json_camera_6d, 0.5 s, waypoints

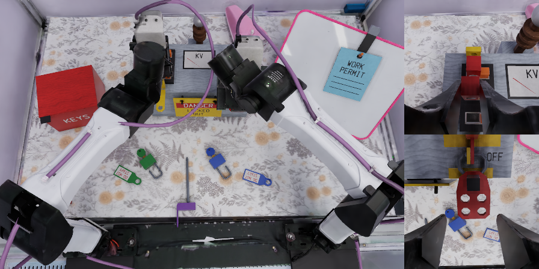R 89 -87 737, 0 -26 97, 100 0 0, 61. L -111 -206 742, 1 -78 63, 100 1 -1, 18. Camera 893, 0 -31 -95
{"right": {"position": [0.089, -0.087, 0.737], "rotation": [0.004, -0.966, -0.258, 1.000, 0.005, -0.002], "gripper": 0.061}, "left": {"position": [-0.111, -0.206, 0.742], "rotation": [-0.002, -0.625, -0.781, 1.000, 0.006, -0.008], "gripper": 0.018}}

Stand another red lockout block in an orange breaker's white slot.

{"right": {"position": [0.089, -0.087, 0.737], "rotation": [0.004, -0.966, -0.257, 1.000, 0.004, -0.002], "gripper": 0.061}, "left": {"position": [-0.106, -0.203, 0.745], "rotation": [0.004, -0.630, -0.776, 1.000, 0.008, -0.002], "gripper": 0.005}}
